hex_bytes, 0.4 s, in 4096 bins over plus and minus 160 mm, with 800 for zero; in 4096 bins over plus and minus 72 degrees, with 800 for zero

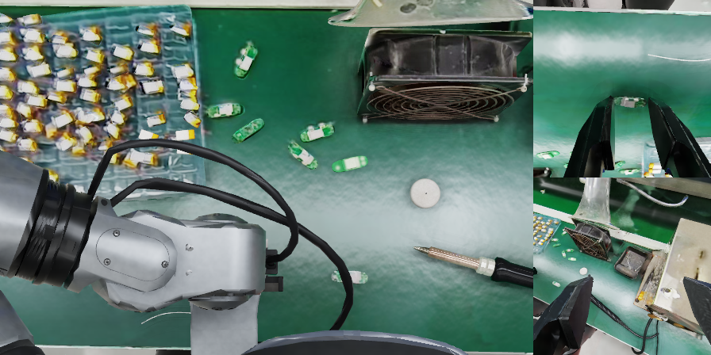R 317 487 46, -31 61 73, 93 5 36, 80. L -34 738 27, -1 100 1, -100 -1 -1, 29. Camera 753, 0 99 14, 100 0 0

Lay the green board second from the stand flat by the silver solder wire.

8008008008008008000008007FF80A800800800C22
